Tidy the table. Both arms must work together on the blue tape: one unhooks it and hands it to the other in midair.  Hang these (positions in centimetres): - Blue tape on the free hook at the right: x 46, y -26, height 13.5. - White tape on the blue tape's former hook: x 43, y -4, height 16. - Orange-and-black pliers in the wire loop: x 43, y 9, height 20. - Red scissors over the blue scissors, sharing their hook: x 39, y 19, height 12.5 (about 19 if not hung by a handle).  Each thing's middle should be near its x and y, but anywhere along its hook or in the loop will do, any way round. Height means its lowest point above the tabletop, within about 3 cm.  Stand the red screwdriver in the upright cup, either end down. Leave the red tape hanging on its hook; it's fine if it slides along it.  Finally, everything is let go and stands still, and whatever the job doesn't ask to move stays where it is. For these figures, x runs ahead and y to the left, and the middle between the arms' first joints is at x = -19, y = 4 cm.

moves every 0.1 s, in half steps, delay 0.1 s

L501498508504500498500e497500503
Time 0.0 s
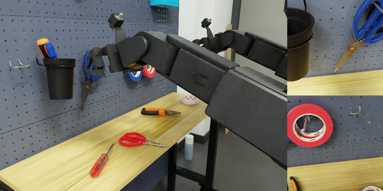C516 R547526489433536565569500572099e639537416 L468527399430537561566503575099e546536313

L506490534516504497500e490502513
L515480570530506494500e480502528
L524478603538506488500e469504548
L535478627548508484500e464502563
L542484639548506480500e460500574
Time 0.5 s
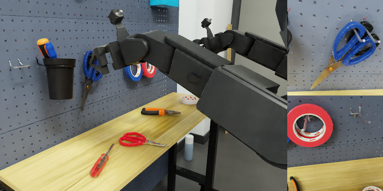C516 R547526489433536565569500572099e639537416 L470521415432522570566475571099e541536321

L549494640541504474500e456496580
L560504640536502472500e454490585
L566516633526500474500e454484590
L574534623511498476500e454480590
L577546608500496480500e456474591
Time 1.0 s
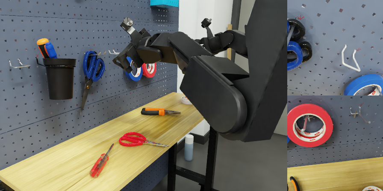C516 R547526489433536565569500572099e639537416 L482522446432516572550439561099e530533340

L581548592490496487500e462470588
L576552570480494493500e466468582
L566546552477496501500e471466574
L555538537477498508500e475468563
L540532522478498509500e483472551
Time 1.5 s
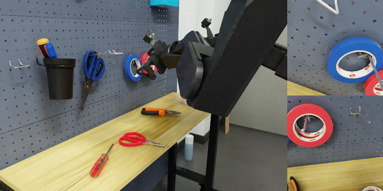C516 R547526489433536565569500572099e639537416 L498534460428530563541446573099e521526358

L530524515482500508500e488478538
L520512511490500507500e493486525
L510502509e498494512
L508502508
L507500506
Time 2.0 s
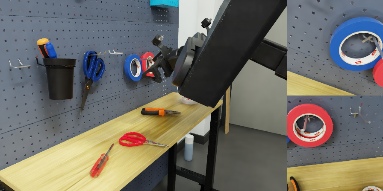C516 R547526489433536565569500572099e639537416 L501537461426532559542455578099e519523365

L507500506
L505500507
L504500505
hold
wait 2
L485506515500500500460
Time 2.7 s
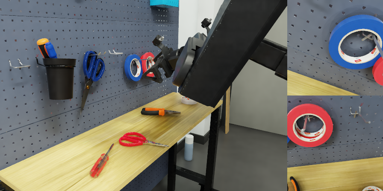C516 R547526489433536565569500572099e639537416 L502538462426532559543455578099e519522366

L470514526500498500460
L451522534498494501460
L441532536497492499480
L445530528497492497500
L450530521497494497500
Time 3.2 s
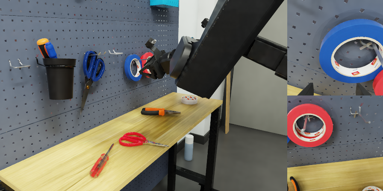C516 R547526489433536565569500572099e639537416 L493541471425531558542455578042e518519371

L459526520
L463524516497496497500
L468518512e485478520
L480512504e486482513
L480506504
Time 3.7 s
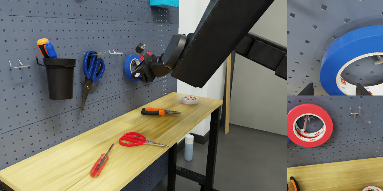C516 R547526489433536565569500572099e639537416 L486545476425533557540454579042e516515376

L482510503
L481514502
L485508506
L488508507
L488508507
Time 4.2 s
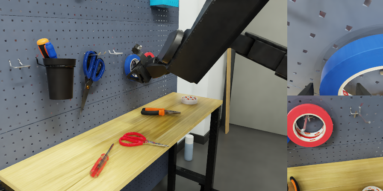C516 R547526489433536565569500572099e639537416 L483546478425532558542455579042e514512379

L490508502
L493506499e492490506
L497504497e491490504
L492498497
L491502495
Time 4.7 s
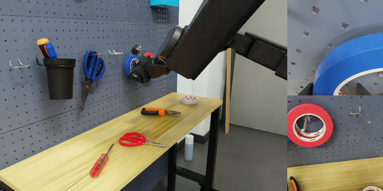C516 R547526489433536565569500572099e639537416 L483546480425532558541454579042e514510380

L493504494
L495504493
L496504495
L496504495
L496504495
L496504495
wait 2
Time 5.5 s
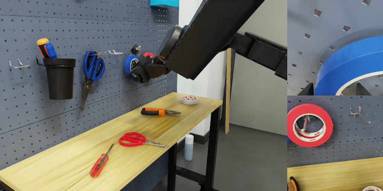C516 R547526489433536565569500572099e639537416 L482547479425533557541454579042e513510380

hold
hold
R500500500500500500460 L500500500500500500460
R500500500500500500460 L500500500500500500460
R500500500500500500461 L500500500500500500474
R500500500500500500482 L501498502500500500478
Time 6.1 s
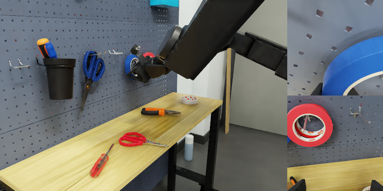C516 R547526489433536565569500572048e639537416 L482547479425533557540454579023e513510380

L501498502500500500478
L503500501500500500478
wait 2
L497490493
L492482486
L502472473
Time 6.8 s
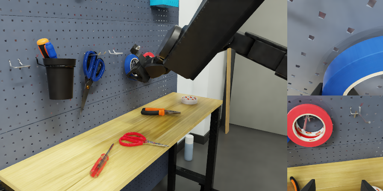C516 R547526489433536565569500572044e639537416 L481546478425533557540455580023e513511378

L514468461
L544474461
L566480465
L568482475504504500490
L564482472503504503490
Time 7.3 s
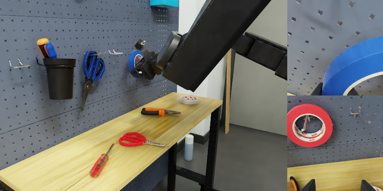C516 R547526489433536565569500572044e639537416 L489542468424534556539455580023e512516371

L563478469503504503490
L566480472504506500490
L555482476505512511490
L542480482504518520490
L525488483500524526490e460488473
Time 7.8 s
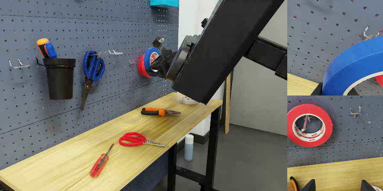C516 R547526489433536565569500572044e639537416 L502538461425527561548458577023e514520365

L518488486502526530490e452480475
R498502496498496501500 L511486491501528532490
R498502494498494501500 L509478496503526532490
R496506491497484503500 L514478496503526532490
R494512487495474504500 L515484494503526532490
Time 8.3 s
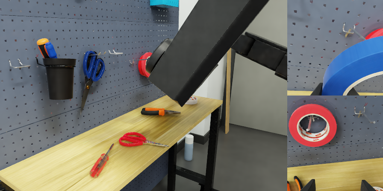C516 R544525486426534558563505577044e640536418 L506537458436508577573474563023e504516359

R503520492496474500500 L512484493503528532490
R505528491492474501500 L509484492500526530490
R502526490492474501500 L509484492501526532490
R503528492493474499500 L515484494503528532490
R501526493494474501500 L512488493502526530490
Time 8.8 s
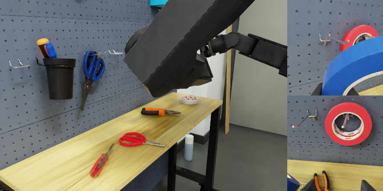C516 R541527480412533534540513591044e648533425 L510535457457492590590497543023e495509357

R499526494494474502500 L509488492500524530490
R497526493494472502500 L509488492500524530490
R493524490492472501500 L509490492500526530490
R489518494494472501500 L507490491501526532490
R489516494494472502500 L507490491501524532490
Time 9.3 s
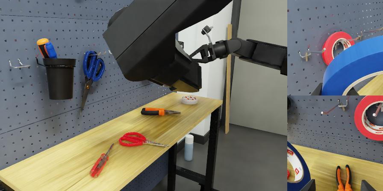C516 R540531475405529507513521597044e652529435 L515532455483483597596521521023e488500357

R489518496493472503500 L505492491501524532490
R491522495493472503500 L505494491501524532490
R491520493494474502500 L502494490501524532490
R491520495494474501500 L502494490501524532490
R491520493493472503500 L502494490501522532490
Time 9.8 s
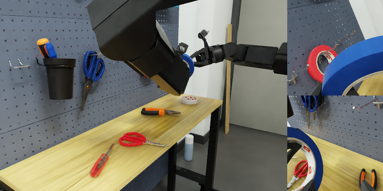C516 R537534469405523478485527595044e650525446 L519531452510481598588547500023e482491359

R490520498493472503500 L503494492500524530490
R490522498492474501500 L505494491500524530490e481472491
R490522498494474501500 L501492491501522532490e483474486
R490520498493474503500 L492492491501518528490
R492520501492476501500 L498488494503522532490
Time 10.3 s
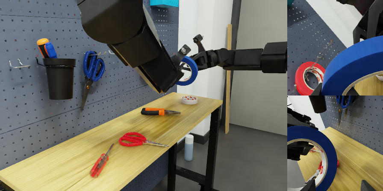C516 R535537463414514451457530585044e642521456 L522530449537487592570569482023e479484359

R494516507495486498500 L496488500502514519490
R493514503497488499500 L497496497500510515490e491498480
R494510496496484502500 L504500494501514517490e492502475
R488510498494484501500 L489492496504508514490
R486508497496490502500 L495496498501506513490
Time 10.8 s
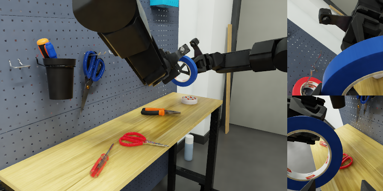C516 R535539463422512438444532576044e634517462 L524529448551494586555579473023e476479358

R483508492494490502500 L498490501502510514490
R485508485493484503500e457482523 L504492494502516519490e493488488
R482504494494490502500e464478527 L501496497500510515490e493496483
R489504500 L485488504
R498506501 L496498500
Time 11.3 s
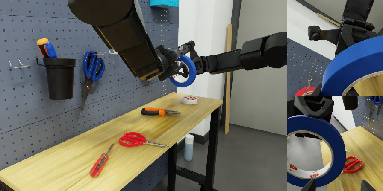C516 R532540461427506431437534570044e627515466 L525528448558500581543585470023e475477357

R501504502
hold
hold
hold
hold
hold
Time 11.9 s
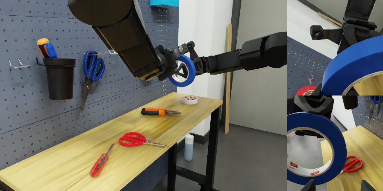C516 R532540461428507431437534570044e626514466 L524528448558499581543585470023e475477356

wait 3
R483500486503498497500
R468502470505496496500
R462494457504494498500
R458488453e480500500
R464486452500494504500e480500500
R473492464503494503500
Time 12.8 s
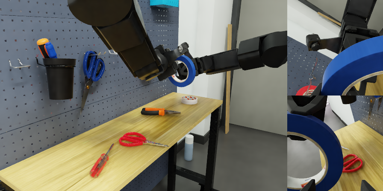C516 R525542455429513431438535570044e623514467 L524528447558499581543585470023e475477356

R480492474
R480490474
R482492477e490496502
R483492477e491496504
R488494477
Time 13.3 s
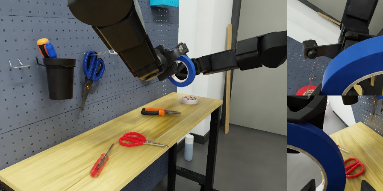C516 R522543451429512430437535570044e621514467 L524528447558499581543585470023e475477356

R487492484
R486492482
R488490481
R490490482
R492490486
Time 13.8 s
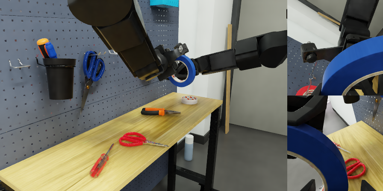C516 R521543450429513431438535570044e620514467 L524528447558499581543585470023e475477356

R492490486
R492490486
R492490486
R493492490
R498496494
hold
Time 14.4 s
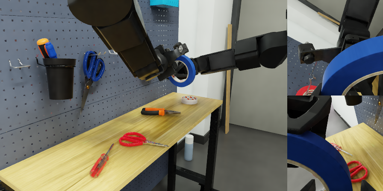C516 R520542448430512430437534569044e619514466 L524528447558499581543585470023e475477356

hold
hold
hold
R500500500499500498460
R500500500500500500460
R502500499500500500471
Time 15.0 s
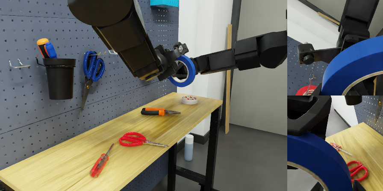C516 R519542448430512430437534569025e619514466 L524528448558500582543585470023e475477356

R501502502502500499475
R503500501500500500475
R501500502500500500475
hold
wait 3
L500498500500500500523
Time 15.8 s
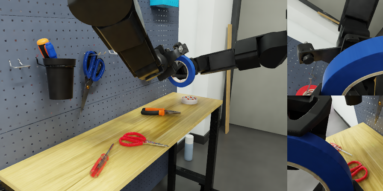C516 R519542448430512430437534570025e619514466 L524528448558500582543585470023e475477356

L500498500500500500523
L498498501500500500520
R499502503
hold
hold
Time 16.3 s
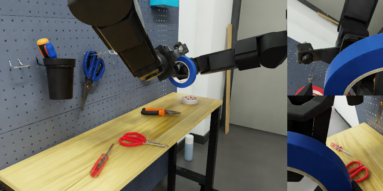C516 R520542448430512429436534569024e621514467 L524528447558500581543585469045e474477354

hold
R519496524 L484500478
R540494544 L468500455
R544492572504518500490 L460506447495490493500
R539496592510532498490 L469508452493482488500
R535494550504520500490 L496506471495492489500e499518457
R530502535506520499490 L507510475493488483500e502528460
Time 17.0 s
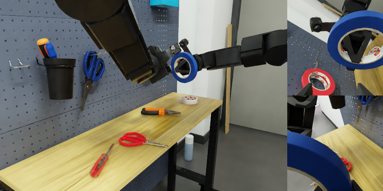C516 R526540461422515439445531578024e629512468 L516529438551500586550581470045e472477345

R524496551508530503490e561500491 L496504480493476479500
R535490567511534504490e572498491 L496506471491474473500
R540494574513536499490 L496510471489476474500
R535490567512536502490 L499510472490476476500
R534490559512534502490 L497506473492474475500
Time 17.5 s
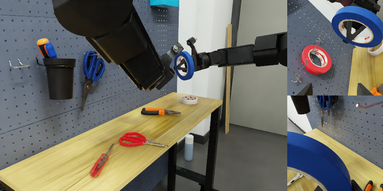C516 R530539477407517468472523593024e641513465 L512531433528500596571567479045e473482335

R534488564510536502490 L499508472491474473500
R535488566512534502490 L501508471490476476500
R535490566512534502490 L500506474490476476500
R533488566512536502490 L495504474492474475500
R534490564512536502490 L500506474492476475500
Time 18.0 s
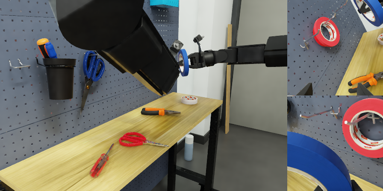C516 R536537496402517503506514599024e649516460 L507534427502506600587549495045e475487328

R530488561511534504490 L500508474489476474500
R528490560510534502490 L498506475492474475500
R522492556508534503490 L498502475492474475500
R519492550507534506490 L500508474491476473500
R520494552509534505490 L498502475492476475500
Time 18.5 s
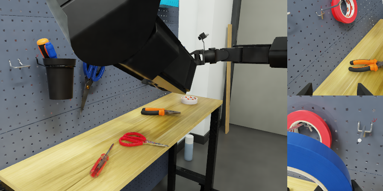C516 R543535515408514538538504592024e651518456 L504537421480518596595529515045e478491322

R518496553508532503490 L496506476490474476500
R515498555506532504490 L499504477492474477500
R483504551503520503490 L500504480493478479500
R453510548499508503490 L506504484495482478500
R449506548501506502490 L505500491497484482500
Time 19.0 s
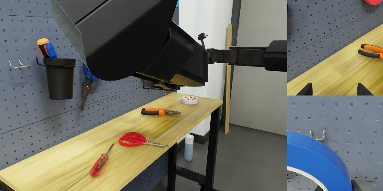C516 R542533529419509557558499582024e644521454 L499540414462532587592513536045e480495319

R454522535 L508500492496488485500
R459534522 L506500493496488486500
R463532520 L507498497500490489500
R468522516 L513502499500494489500
R473516514 L514502503500496489500
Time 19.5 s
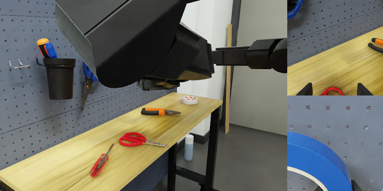C516 R534537536420508559559499581024e633519460 L497541410455540580588507547045e481496317

R481514506 L515500504501498493500
R486516502 L515498504499496494500
R485518500 L514502503499496492500
R485518500 L515500504501496491500
R485516500 L512500502501496491500
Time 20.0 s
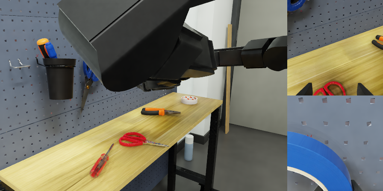C516 R531540538420509559559499581024e629518462 L496541409451543576585504552045e482497317

R486516502 L514502503500496489500
R485514500 L512500503501496491500
R490514498 L516498506
R493512494 L517498508
R495512493 L517500508
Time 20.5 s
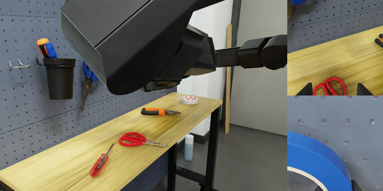C516 R530540539420508559559499581024e626517463 L496541408451546574584501555045e483498317

R495510493 L515500509
R493510494 L517500508
R495510493 L511500506
R496510495 L505500502
R500508496
